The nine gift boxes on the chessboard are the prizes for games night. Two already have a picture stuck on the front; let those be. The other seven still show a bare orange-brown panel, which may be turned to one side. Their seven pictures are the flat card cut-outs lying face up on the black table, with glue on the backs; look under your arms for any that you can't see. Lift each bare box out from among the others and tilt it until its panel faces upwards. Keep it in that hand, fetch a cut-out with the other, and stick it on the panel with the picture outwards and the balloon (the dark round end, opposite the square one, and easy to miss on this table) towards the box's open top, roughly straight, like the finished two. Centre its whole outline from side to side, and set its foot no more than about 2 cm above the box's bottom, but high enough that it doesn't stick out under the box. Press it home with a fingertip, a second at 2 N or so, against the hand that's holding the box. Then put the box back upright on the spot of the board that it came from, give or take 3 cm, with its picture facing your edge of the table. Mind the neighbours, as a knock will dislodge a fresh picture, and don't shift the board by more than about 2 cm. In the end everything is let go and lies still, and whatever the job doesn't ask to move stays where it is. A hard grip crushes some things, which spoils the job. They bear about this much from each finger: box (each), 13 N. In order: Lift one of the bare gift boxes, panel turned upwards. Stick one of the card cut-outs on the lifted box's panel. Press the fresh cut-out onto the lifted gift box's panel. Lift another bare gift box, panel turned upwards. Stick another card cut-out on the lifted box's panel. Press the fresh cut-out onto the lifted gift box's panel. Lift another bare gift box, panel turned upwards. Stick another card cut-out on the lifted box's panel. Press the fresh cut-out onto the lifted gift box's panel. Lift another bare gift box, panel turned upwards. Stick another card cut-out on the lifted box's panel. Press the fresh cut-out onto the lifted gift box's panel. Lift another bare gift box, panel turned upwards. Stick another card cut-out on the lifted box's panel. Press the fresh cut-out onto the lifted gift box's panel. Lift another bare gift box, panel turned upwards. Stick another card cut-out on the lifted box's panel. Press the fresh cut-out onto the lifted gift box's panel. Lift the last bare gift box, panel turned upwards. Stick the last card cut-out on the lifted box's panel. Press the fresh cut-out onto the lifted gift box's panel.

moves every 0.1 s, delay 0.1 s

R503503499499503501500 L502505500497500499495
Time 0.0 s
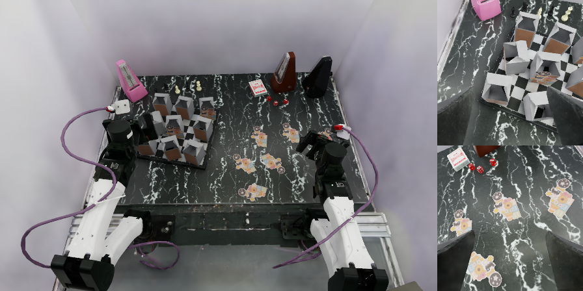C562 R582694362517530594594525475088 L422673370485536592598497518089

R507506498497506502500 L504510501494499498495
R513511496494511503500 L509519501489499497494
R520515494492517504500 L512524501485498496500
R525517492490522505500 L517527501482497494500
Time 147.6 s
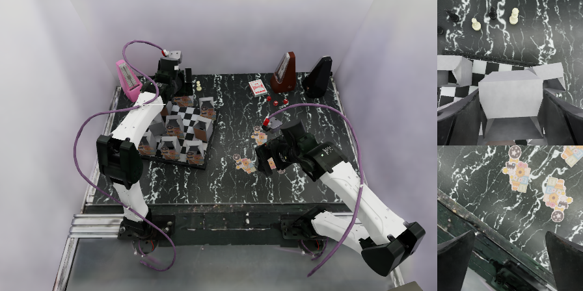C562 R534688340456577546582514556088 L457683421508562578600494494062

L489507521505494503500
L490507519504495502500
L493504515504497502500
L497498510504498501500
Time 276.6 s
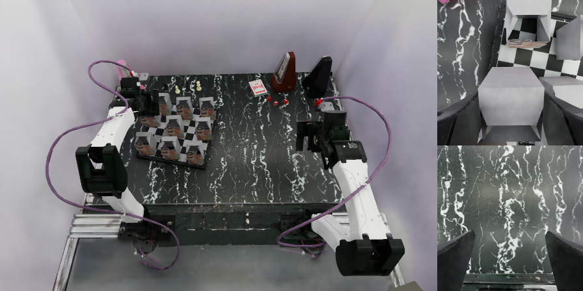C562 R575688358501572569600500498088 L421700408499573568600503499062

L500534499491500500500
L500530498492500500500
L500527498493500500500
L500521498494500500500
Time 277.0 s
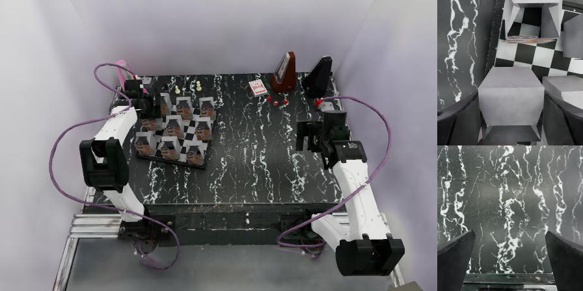C562 R575688358501572569600500498088 L421707408499578563600502499062

L500520498495500500500
L500520497495499500500
L500521497494500500500
L500521497494500500500
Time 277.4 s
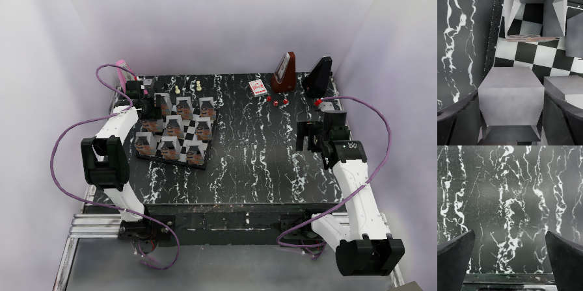C562 R575688358501572569600500498088 L421710408499579561600502499062

L500522497494500500500
L500520497495500500500
L500517497495500500500
L500515497496500500500
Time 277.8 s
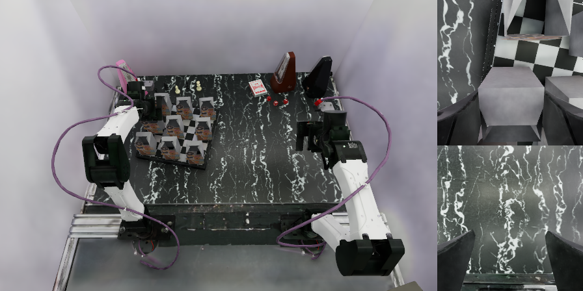C562 R575688358501572569600500498088 L421713408499581559600502499062

L500514497496500500500
L500514497496500500500
L500514497496500500500
L500513497496500500500
L500512497497500500500
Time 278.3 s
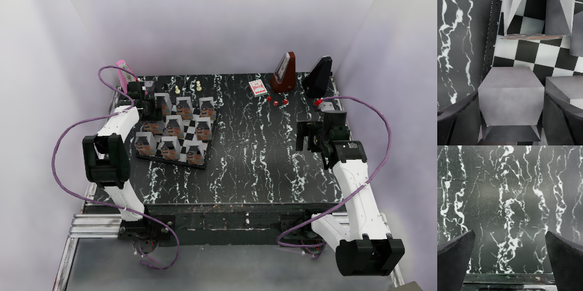C562 R575688358501572569600500498088 L421714408499581558600502499062

L500508498
L500504498
L500503498
L500502498
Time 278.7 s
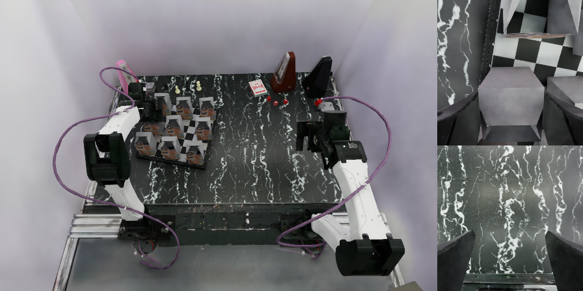C562 R575688358501572569600500498088 L421716408499582557600502499062

L500503498
L500502498
L500502498
L500502498499500500516
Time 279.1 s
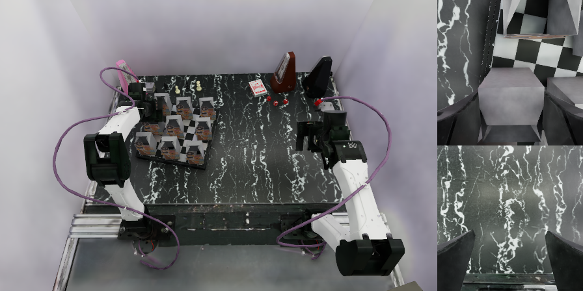C562 R575688358501572569600500498088 L421716408499582557600502499062

L500502498499500500516
L500501498499500500513
L499496502
L499496503
